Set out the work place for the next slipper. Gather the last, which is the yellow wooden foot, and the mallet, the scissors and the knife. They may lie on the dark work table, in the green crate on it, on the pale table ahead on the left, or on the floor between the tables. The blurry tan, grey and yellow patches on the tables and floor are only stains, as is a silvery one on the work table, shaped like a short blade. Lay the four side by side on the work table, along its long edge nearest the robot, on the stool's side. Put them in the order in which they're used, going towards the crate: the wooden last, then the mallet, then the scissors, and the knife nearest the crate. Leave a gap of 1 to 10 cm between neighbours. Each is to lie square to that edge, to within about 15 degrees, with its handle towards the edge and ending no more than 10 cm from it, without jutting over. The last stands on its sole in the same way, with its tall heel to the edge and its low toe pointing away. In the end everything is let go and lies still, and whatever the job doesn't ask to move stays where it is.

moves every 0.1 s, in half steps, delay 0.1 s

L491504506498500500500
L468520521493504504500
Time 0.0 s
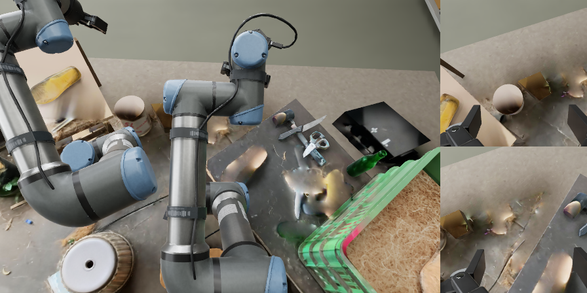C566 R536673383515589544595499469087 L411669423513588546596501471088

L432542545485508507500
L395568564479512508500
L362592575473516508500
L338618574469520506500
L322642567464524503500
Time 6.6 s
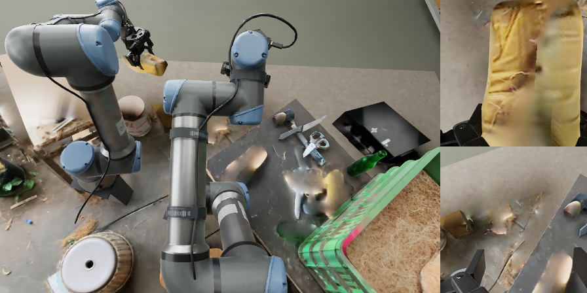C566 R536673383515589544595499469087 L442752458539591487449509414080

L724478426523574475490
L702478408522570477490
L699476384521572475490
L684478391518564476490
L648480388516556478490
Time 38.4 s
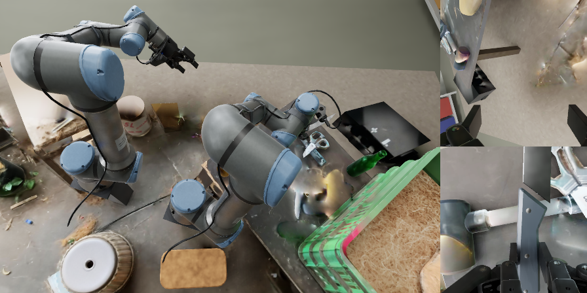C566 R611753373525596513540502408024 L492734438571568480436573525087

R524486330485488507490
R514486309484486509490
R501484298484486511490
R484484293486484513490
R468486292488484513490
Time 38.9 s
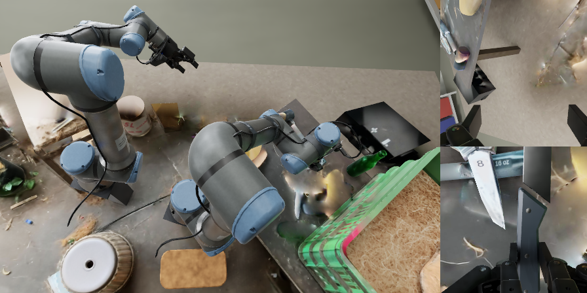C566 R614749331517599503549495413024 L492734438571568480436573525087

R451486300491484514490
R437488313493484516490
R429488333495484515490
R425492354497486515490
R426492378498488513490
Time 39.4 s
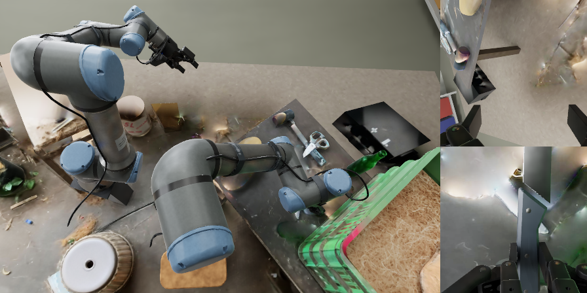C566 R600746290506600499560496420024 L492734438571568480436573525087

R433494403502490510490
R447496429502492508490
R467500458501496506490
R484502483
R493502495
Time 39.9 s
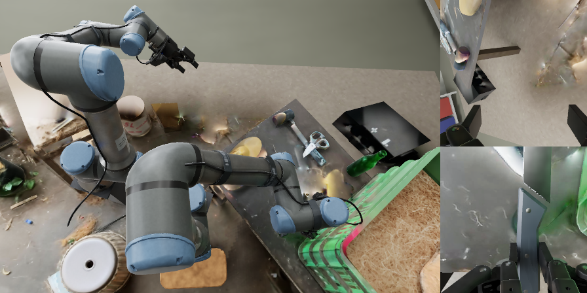C566 R590745276500600500564500423024 L492734438571568480436573525087

R496502499
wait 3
R502518502
R507556503
R511600504
R507626503
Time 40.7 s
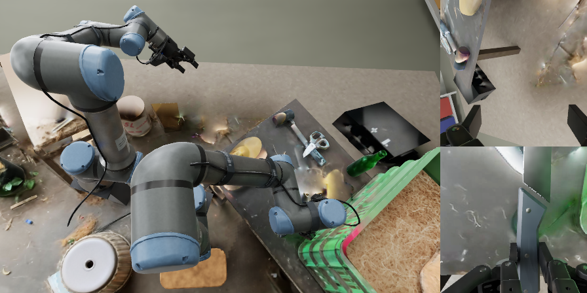C566 R591754276500600500564500423024 L492734438571568480436573525087

R500620502
R496586501
R496542501
R500512500
hold
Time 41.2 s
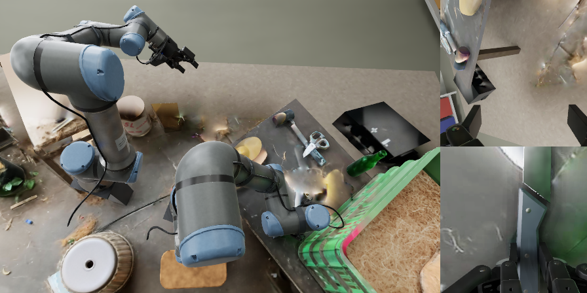C566 R590771276499600500564501423024 L492734438571568480436573525087

hold
hold
hold
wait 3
R500498502500500500524
R500498502500500500524
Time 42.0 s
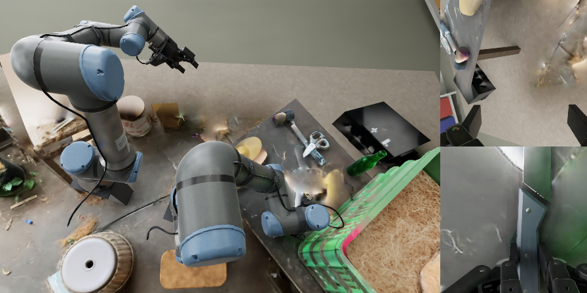C566 R590771276500600500564500423024 L492734438571568480436573525087

R500498500500500500524
R500498500500500500518
R500488500500500500505
R500476500
R500466500
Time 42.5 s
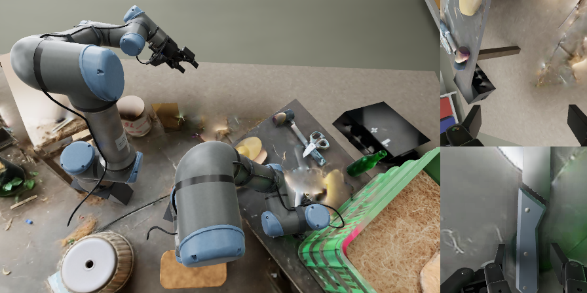C566 R590769276500600500564500423048 L492734438571568480436573525087

R500464500
R500464500
R500478500
R500490500
hold
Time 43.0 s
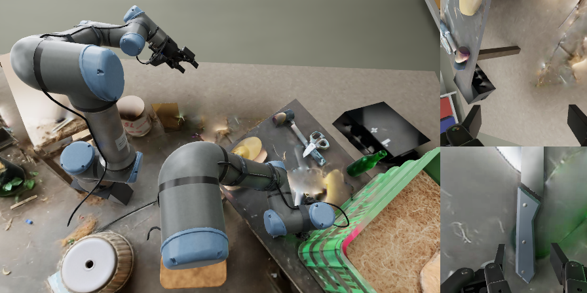C566 R591763276500600500564500423048 L492734438571568480436573525087

hold
R507496505
R527490521498500502500
R559482547499498506500
R587474578496498509500
R608468607496498511500
R618464635493498514500
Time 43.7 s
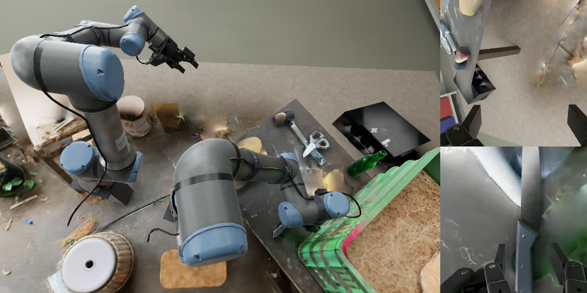C566 R604759288496600498565502424048 L492734438571568480436573525087

R620462659491496516500
R613460681489496517500
R599462694487496515500
R580466702486496513500
R562472702484496511500
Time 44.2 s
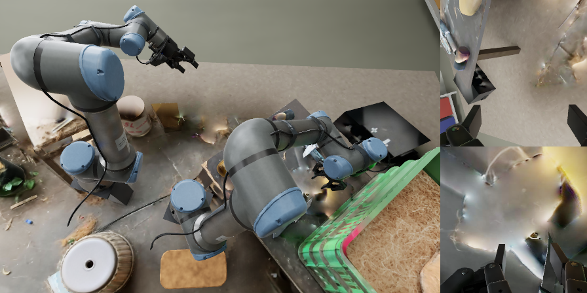C566 R629750328484598490567503426048 L492734438571568480436573525087

R539476692486496509500
R523480673485496507500
R509486645489496504500
R502490610491498504500
R498496568495498503500
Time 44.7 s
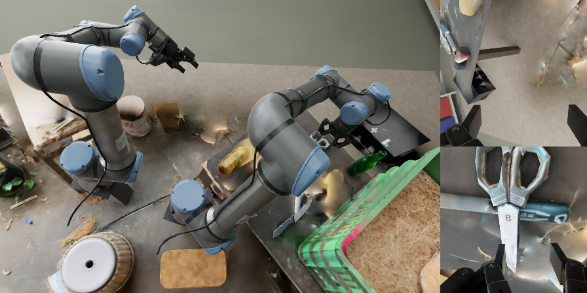C566 R634746365480596480569499427048 L492734438571568480436573525087

R498498531
R498502509
hold
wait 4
R492538489
R475608468500502500500
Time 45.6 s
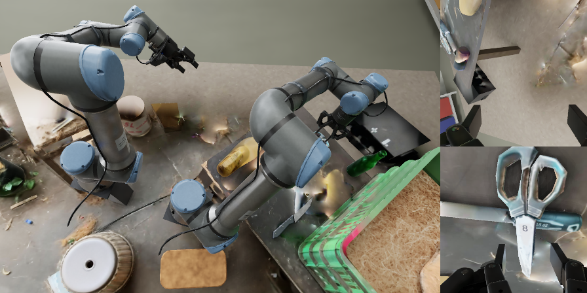C566 R634746369479595478569499428048 L492734438571568480436573525087

R464638456
R477592468
R494528489
hold
R499508496
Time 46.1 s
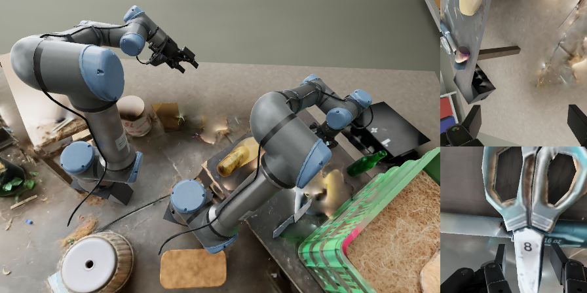C566 R630762364479595479569499427048 L492734438571568480436573525087

R499508496
R499508496
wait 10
R499504496
R497506496
R497506496
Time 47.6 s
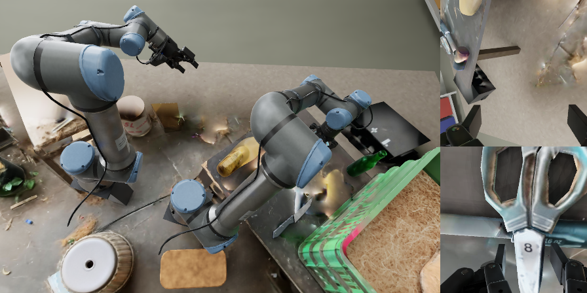C566 R630763364479595479569499427048 L492734438571568480436573525087

R497506496
R499506496
R499506496
R497506496
R497506496
R497506496
R499506496
R499506496
R497506496
R497506496
R497506496
R499506496
R499506496
R497506496500500502460
R497506496500500502460
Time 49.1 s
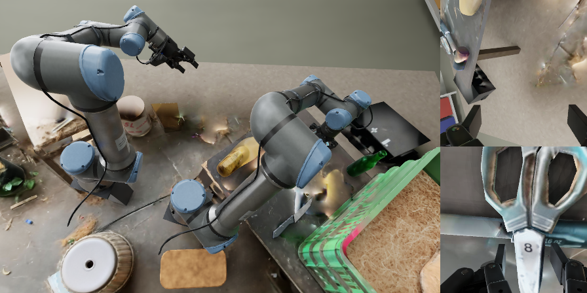C566 R630763364479595479569499427048 L492734438571568480436573525087

R497506496500500502460
R499504496501500504466
R499506496500500502470
R500506498500500502470
R500502498500500500470
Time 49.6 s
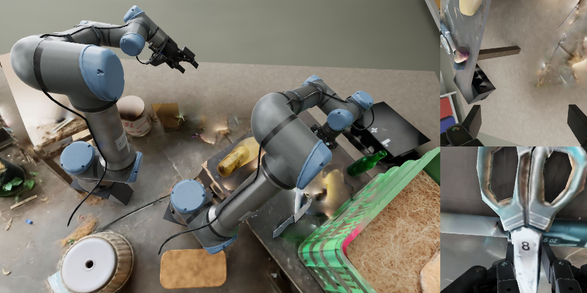C566 R630763363478595479569499427030 L492734438571568480436573525087

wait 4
R500490498
R500478498
R500468498
R502462500
R502462500
R502474500
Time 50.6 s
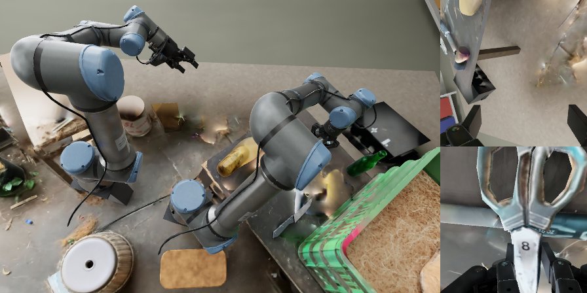C566 R630757363478595479569500427030 L492734438571568480436573525087

R500486500495520495490
R500496498492538491490
R500496498485570485490
R502498500480586480490
R502498500477602476490
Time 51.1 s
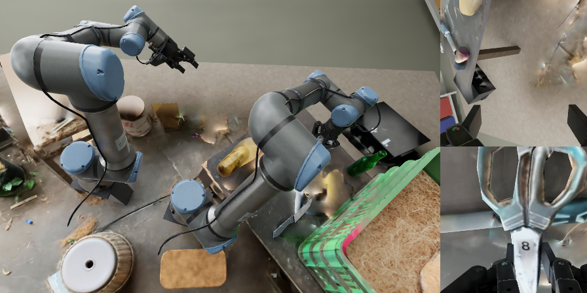C566 R630756363478595479538489408030 L492734438571568480436573525087

R502498500477602476490
R500498500477602476490
R502498500477602476490
R504498497477604476490
R502498498477604476490
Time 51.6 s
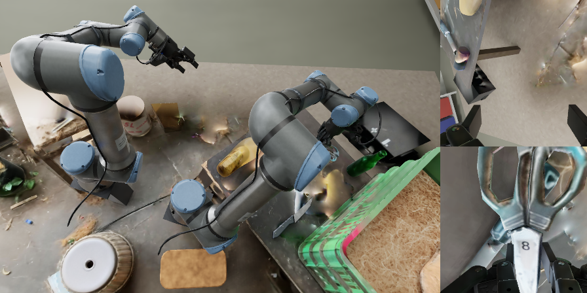C566 R630756363478595478458471414030 L492734438571568480436573525087

R502498498481584479490
R502496500485564485490
R502496500492532491490
R502496502497514496490
hold
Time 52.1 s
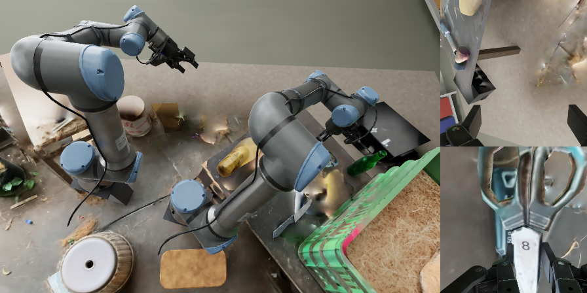C566 R630755362478595478423469445030 L492734438571568480436573525087

hold
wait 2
R499500496500502498490
R495498485499510496490
R487496468500522492490
R478492451500532488490
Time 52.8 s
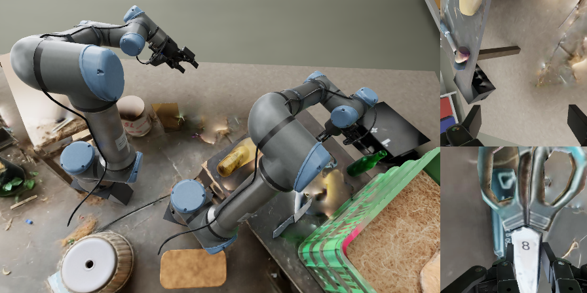C566 R629755360479595479419471448030 L492734438571568480436573525087

R469492437499542486490
R460492426499550484490
R454494414500558482490
R442498408502564481490
R435500403502568481490
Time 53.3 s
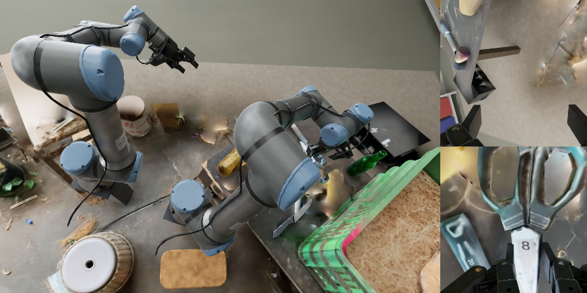C566 R620755343484598486403482484030 L492734438571568480436573525087

R427504401502570481490
R422508400502570481490
R417514403503568483490
R418516409503566485490
R418518417503562485490
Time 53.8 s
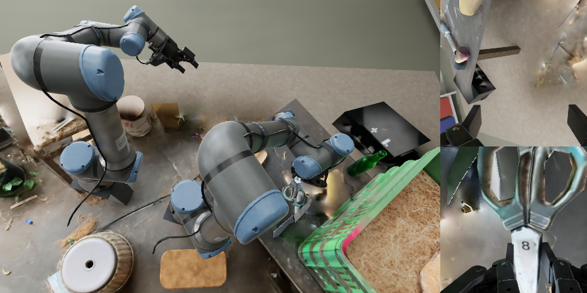C566 R602757321492600494407495536030 L492734438571568480436573525087

R423520424505558487490
R431520434506550489490
R444518446504542491490
R455514462503532493490
R473508477501520496490
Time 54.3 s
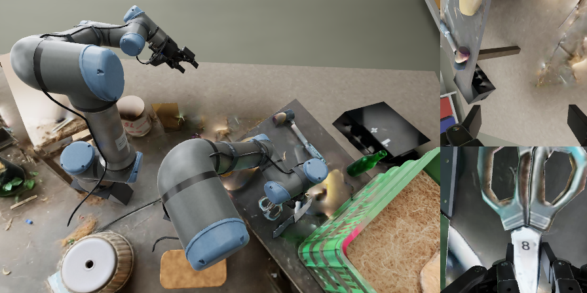C566 R587761308499600499427500568030 L492734438571568480436573525087

R489502488502508498490
hold
hold
hold
hold
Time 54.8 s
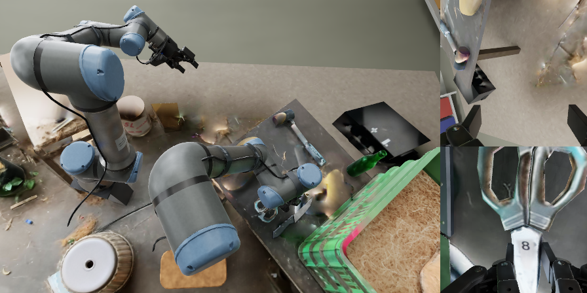C566 R585762306500600500429500570030 L492734438571568480436573525087

R500518502
R498552502
R496568503
R496546501
R498514500
hold
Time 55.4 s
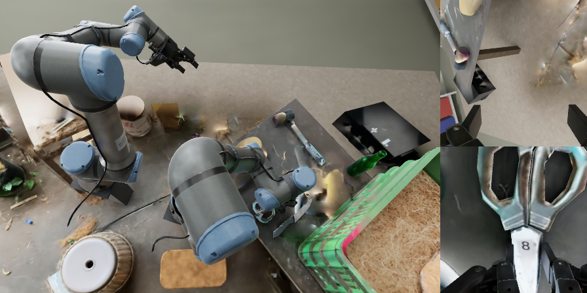C566 R585770306500600500429500571030 L492734438571568480436573525087

hold
hold
R498500500500502500531
R498500500500502500531
R500500500500500500531
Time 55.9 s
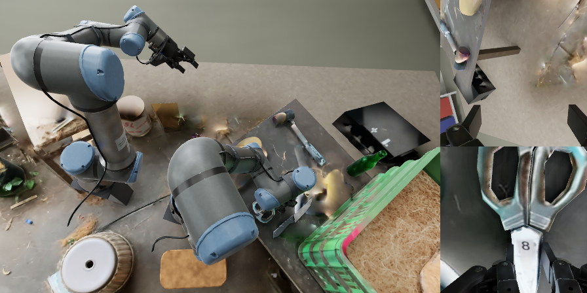C566 R585770306500600500430500571036 L492734438571568480436573525087

R500500500500500500524
R500488500500500500512
R500476500
R500466500
R502466502
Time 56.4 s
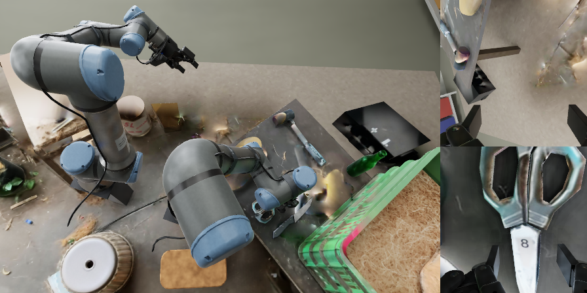C566 R585767306500600500430500571061 L492734438571568480436573525087

R502466502
R502478502
R500490500
hold
hold
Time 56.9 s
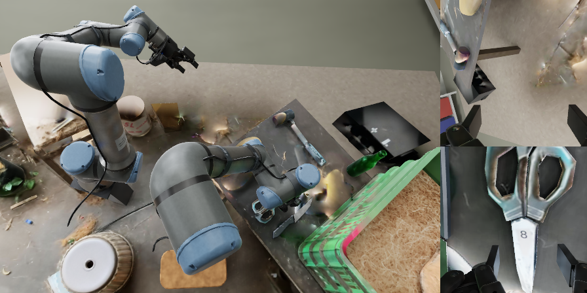C566 R585763306500600500429500571061 L492734438571568480436573525087

R506498507500496502500
R519492525500486502500
R541486551500470500500
R559478580500456500500
R572474604498442500500
R579470627498432500500
R579472647500424500500
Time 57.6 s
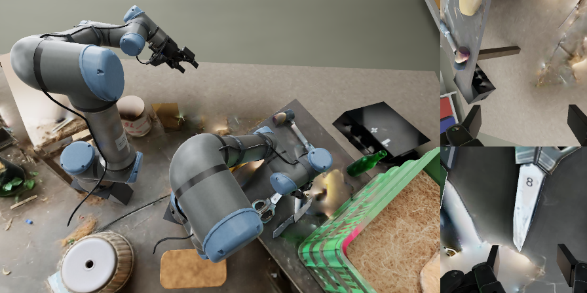C566 R598758325500600500409500542061 L492734438571568480436573525087

R576474662500420500500
R568476674500418500500
R557480678498418500500
R546484676500422500500
R534490667500426500500
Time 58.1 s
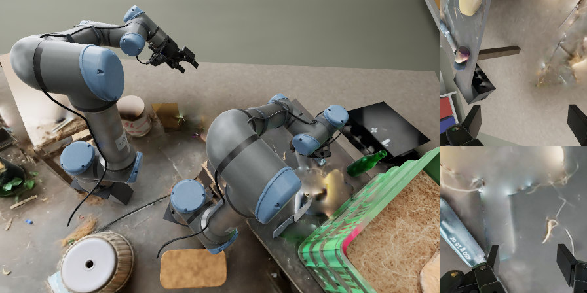C566 R613753363500600500402500481061 L492734438571568480436573525087

R523492651500434500500
R512496626498444500500
R506498597498458500500
R502502559500474500500
R501502526500488500500
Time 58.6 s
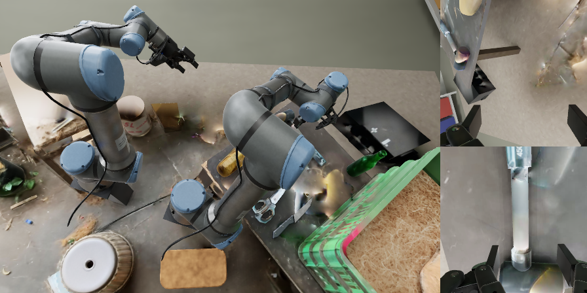C566 R616751389500600500417500444061 L492734438571568480436573525087

R499502506
R501500504
hold
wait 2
R502540502500502500500
R500610500500504500500
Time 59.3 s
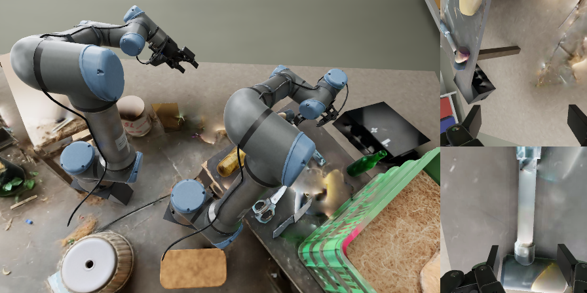C566 R616752390500600500418500443061 L492734438571568480436573525087

R497642496500506500500
R495596495
R498530498
hold
hold
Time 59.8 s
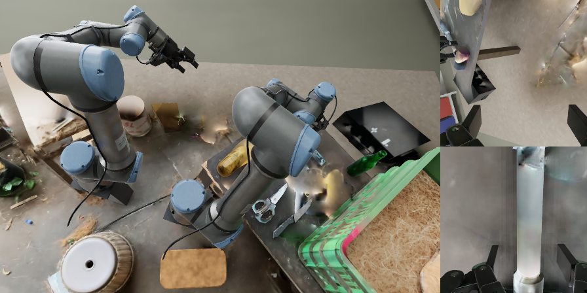C566 R616770390500600500417500445061 L492734438571568480436573525087

hold
R500500500500500500460
R500500500500500500460
R500498500500500500460
R500498500500500500460
R500500500500500500470
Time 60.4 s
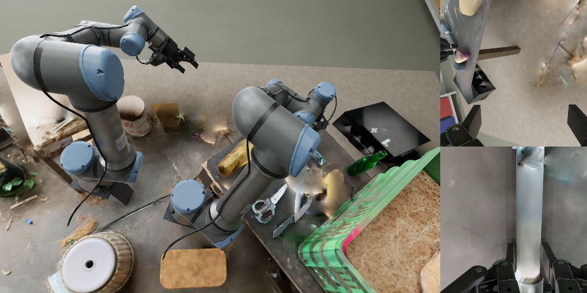C566 R616770390500600500417500445030 L492734438571568480436573525087

R500500500500500500470
R500500500500500500470
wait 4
R500488500
R500476500
R500464500
R502462502
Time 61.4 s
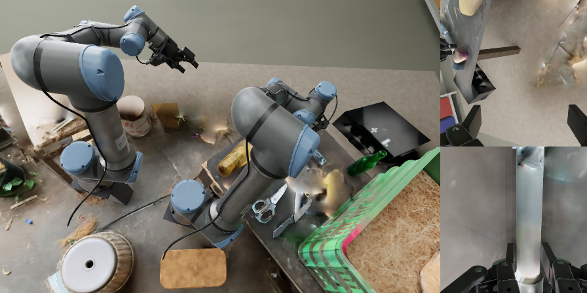C566 R615767389500600500417500445030 L492734438571568480436573525087

R502462502
R502476502
R500488502
hold
hold
